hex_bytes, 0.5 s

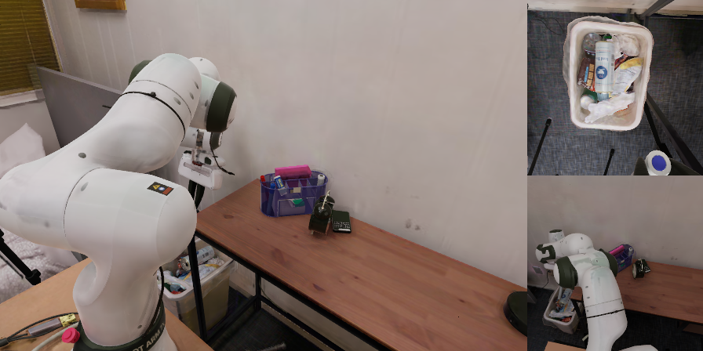R -253 662 985, -20 94 -26, 77 -1 -64, 20. Camera 616, 0 48 88, 100 0 0

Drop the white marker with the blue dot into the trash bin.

8038058258077F47FBE15
